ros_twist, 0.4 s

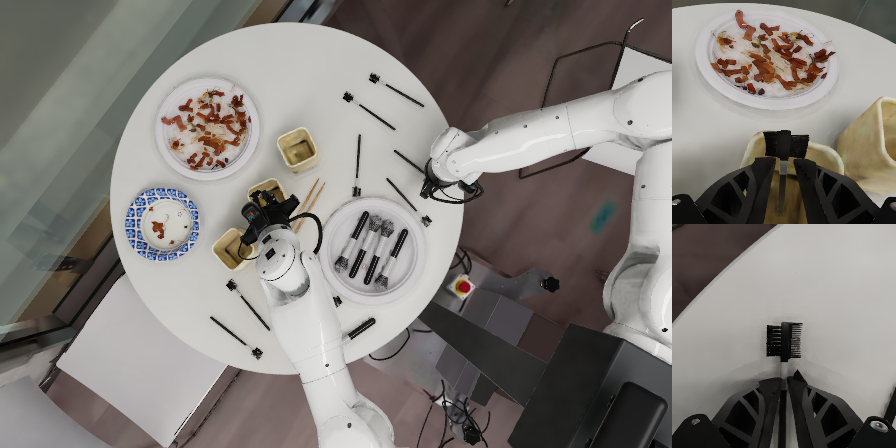R 331 -305 13, 0 0 -100, 13 99 0, 2. L 666 -50 129, 59 -35 -73, -36 -92 15, 12. Camera 457 -30 1112, 3 -5 -100, -87 -49 0

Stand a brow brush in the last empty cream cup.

right_twist: {linear: {x: 0.002, y: 0.000, z: 0.016}, angular: {x: -0.01, y: 0.00, z: 0.00}}
right_gripper: {position: 0.000}
left_twist: {linear: {x: -0.010, y: 0.003, z: 0.004}, angular: {x: 0.00, y: -0.01, z: 0.01}}
left_gripper: {position: 0.030}
